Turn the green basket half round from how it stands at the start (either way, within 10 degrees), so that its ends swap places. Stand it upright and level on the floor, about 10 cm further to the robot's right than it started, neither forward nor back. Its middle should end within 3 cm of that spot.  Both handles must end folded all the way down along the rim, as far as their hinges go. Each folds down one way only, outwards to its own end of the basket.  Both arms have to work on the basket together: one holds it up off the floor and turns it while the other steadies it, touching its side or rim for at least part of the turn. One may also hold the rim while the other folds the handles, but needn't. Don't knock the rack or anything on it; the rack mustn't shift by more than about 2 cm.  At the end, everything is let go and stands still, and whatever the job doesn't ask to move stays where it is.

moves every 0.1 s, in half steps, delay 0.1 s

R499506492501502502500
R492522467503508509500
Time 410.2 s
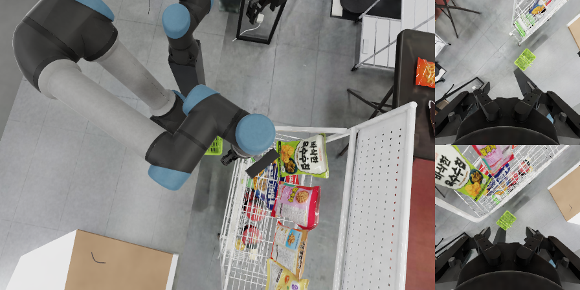C580 R512670283499600503421501439085 L537667403500600499420499441085

R481548430508516521500
R464574396512524534500
R444596369520530542500
R417612356526534548500
R386622352536536551500
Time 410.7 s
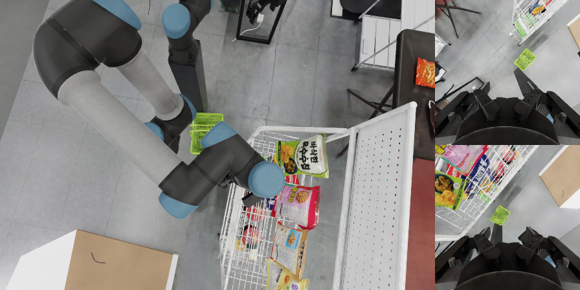C580 R503686259477596516412486454085 L537667403500600499420499441085

R356628363543538552500
R331628381552540549500
R312626407559540544500
R302618436566538535500
R302610466568536528500
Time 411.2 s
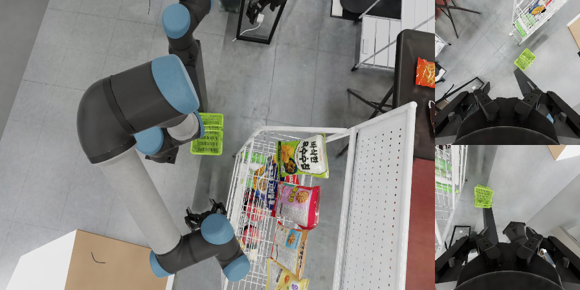C580 R466714234457567560410468471085 L537667403500600499420499441085

R311598495568534518500
R326588519565532510500
R347576535560528501500
R374564544554526495500
R401550545544520492500
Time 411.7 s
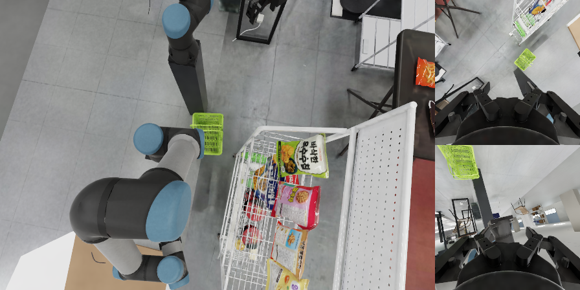C580 R431732236470530591406472478085 L537667403500600499420499441085

R430536541533516492500
R457522528521508494500
R482510515509504497500
R496502506
hold
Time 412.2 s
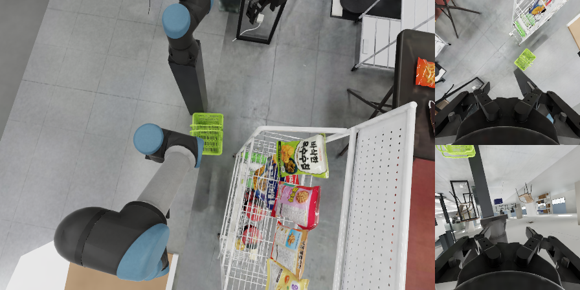C580 R419738242479513597404480482085 L537667403500600499420499441085

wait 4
R501504497
R502518489
R506542475499504498500
R511568460
R515592448497506497500
R518616440497506497500
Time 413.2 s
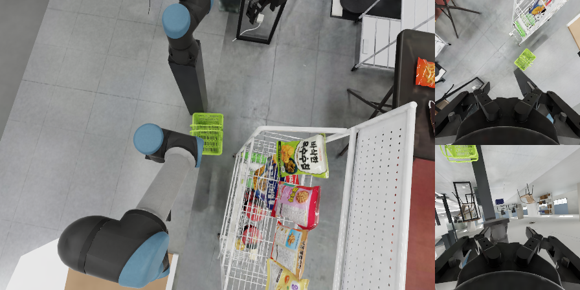C580 R420748236482514597403481484085 L537667403500600499420499441085

R523642436496508495500
R532668435496508495500
R540692441493508494500
R549712452493510494500
R554730467493510492500
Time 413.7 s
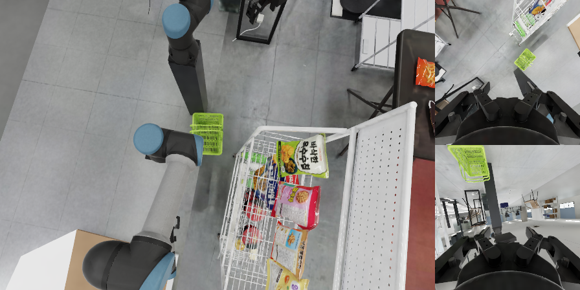C580 R427786222489519598402485492085 L537667403500600499420499441085

R560746484493510492500
R568758505493510492500
R574766528493510492500
R577766553495510491500
R579762575494510489500
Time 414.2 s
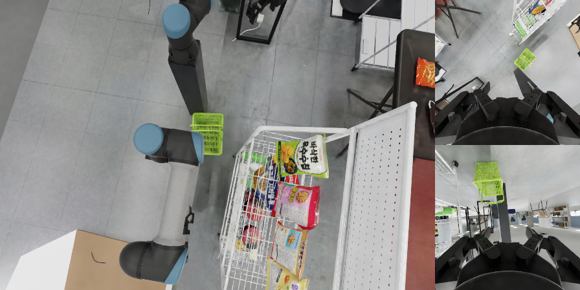C580 R440837223497524597400490500085 L537667403500600499420499441085

R579754599494510489500
R578742619492510490500
R573726635492508490500
R568706645492508490500
R565684653495508491500
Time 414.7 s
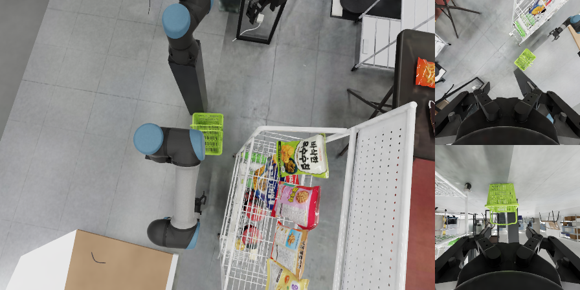C580 R457892246507529595400498507085 L537667403500600499420499441085

R559660655495508491500
R551636650495506493500
R543612640495506493500
R535590624496504495500
R527568603496504495500
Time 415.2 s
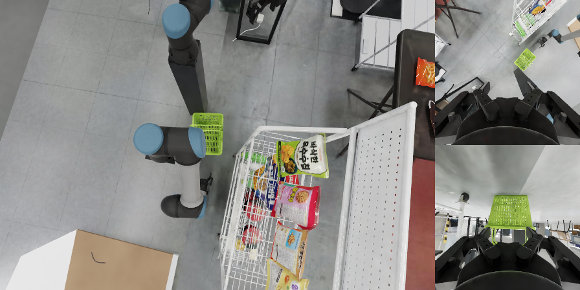C580 R469924279514532594401504513085 L537667403500600499420499441085

R517548577496502495500
R511528547
R506514521
R502504506
hold
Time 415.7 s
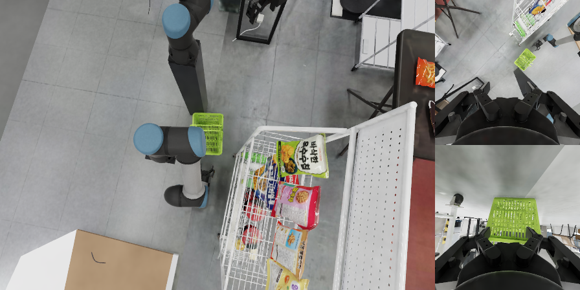C580 R472932292516534593401507514085 L537667403500600499420499441085

hold
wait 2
L505504496
L520518484501494502500
L540540468499488503500
L559566451500482504500
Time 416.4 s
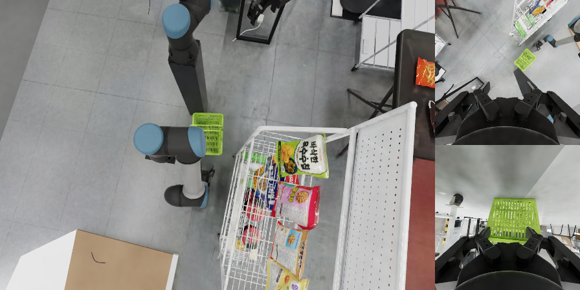C580 R472933292516534593401507514085 L539669401499600499421499439085

L573592439498478505500
L585618430498472507500
L588644427499468509500
L586666428499464509500
L578688433500462511500
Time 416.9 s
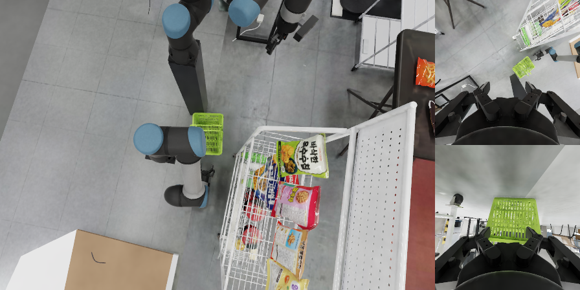C580 R472933292516534593401507514085 L558697385494600497436495423085

L566706442500460511500
L549720452502458512500
L532726465502458512500
L513726478502458512500
L497720491502460510500
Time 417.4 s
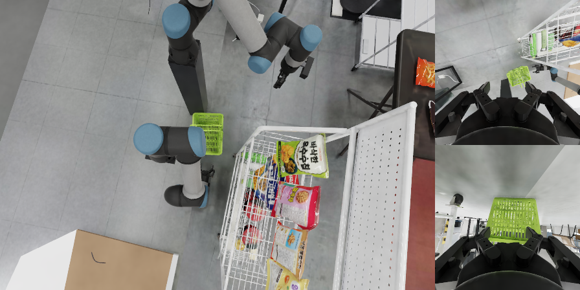C580 R472933292516534593401507514085 L569740375488599495461491408085

L479708501503462509500
L468690512503464509500
L459668517503468509500
L456644520503472509500
L456616520503478508500
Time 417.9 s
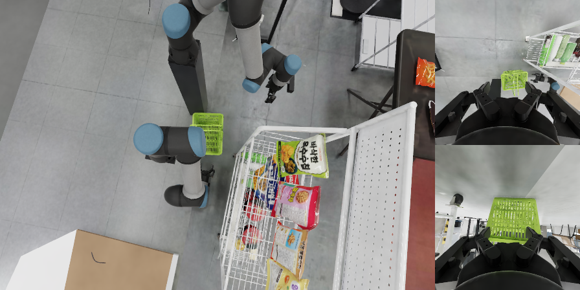C580 R472933292516534593401507514085 L564783375483598493489491401085

L465584519502484506500
L477552513501490504500
L490522508
L497508503
hold
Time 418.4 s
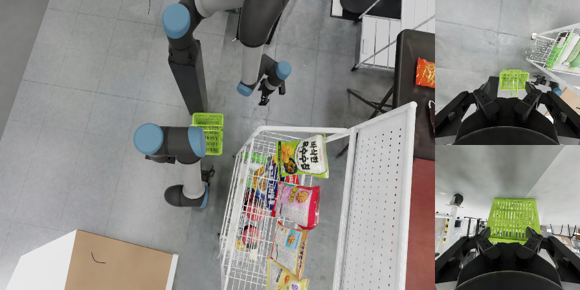C580 R472933292516534593401507514085 L558797378480598493498493400085

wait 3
L498508490
L489530466
L471564427497498499500
L448600393
L419632372496500500500
L387654367496500501500
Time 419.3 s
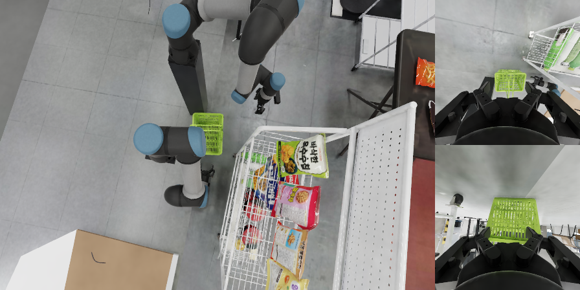C580 R472933292516534593401507514085 L552810365481598492500491400085

L354668375495500504500
L327674395496500506500
L309674425495502508500
L299666463496502508500
L302652500497502510500
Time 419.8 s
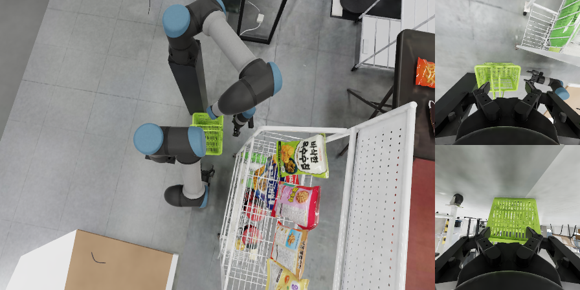C580 R472933292516534593401507514085 L512851341476596487500487401085

L317632531499502509500
L343608553499502509500
L373582561501502508500
L408558557500500506500
L444536538
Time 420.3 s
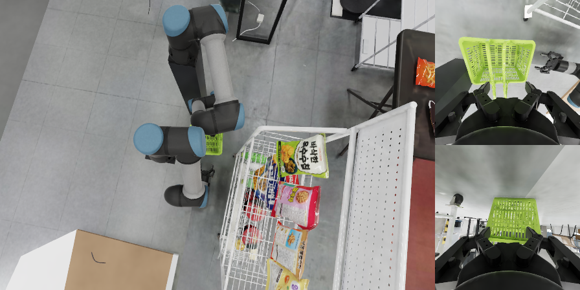C580 R472933292516534593401507514085 L479874351470595487500487401085

L475516518
L492504503
hold
hold
hold
R502502512500502500460 L497512499
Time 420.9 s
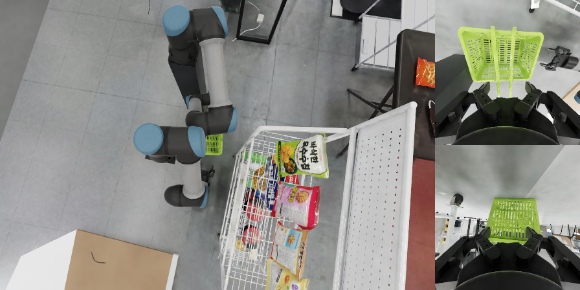C580 R472933292516534593401507514085 L476876354470594487500487401085

R502504523501502502460 L495522498
R504506533503502501460 L491532499
R502506535503500501460 L491532499500502500500
R503506537502502499460 L489534500
R502504535502502499460 L491532499
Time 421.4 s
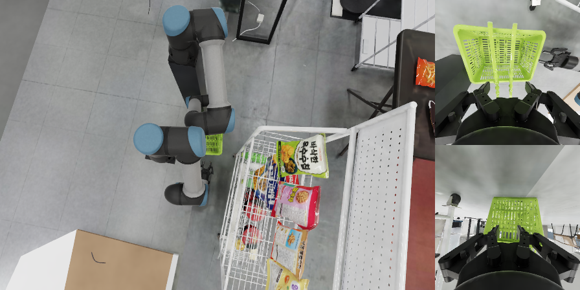C580 R472934297516534593401507515034 L474882353470594487499486401085

R503504537503502501466 L492526501500500500483
R504504539503500501482 L494522502500500500483
R504504541 L494520502500500500484
R504504541504502499500 L494520500
R504504541 L494520500
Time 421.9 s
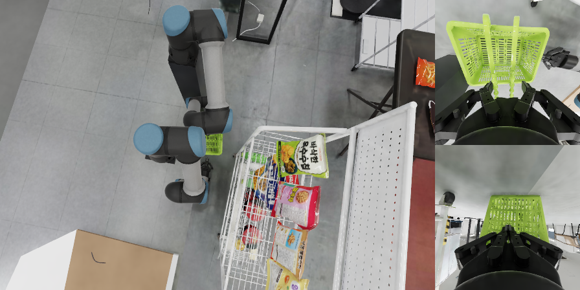C580 R473935303517533593401506516001 L473887352470594486499486401068

R503504537 L494516500
R503502525 L496510501502500499460
R501500515 L499504503502500499460
R501498508 L501502502502500499460
R499498509 L501502502500500500460
